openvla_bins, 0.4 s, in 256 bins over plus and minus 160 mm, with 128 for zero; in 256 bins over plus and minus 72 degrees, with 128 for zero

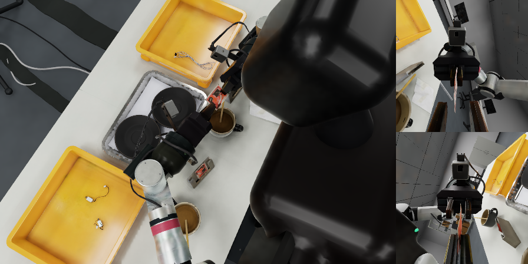R 77 -118 825, -60 72 -35, -34 16 93, 2. L 30 -61 794, 59 -74 33, 32 -16 -93, 26. Camera 959, 0 -31 -95

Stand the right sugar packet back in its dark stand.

145 94 144 168 127 116 0 111 186 124 114 108 132 136
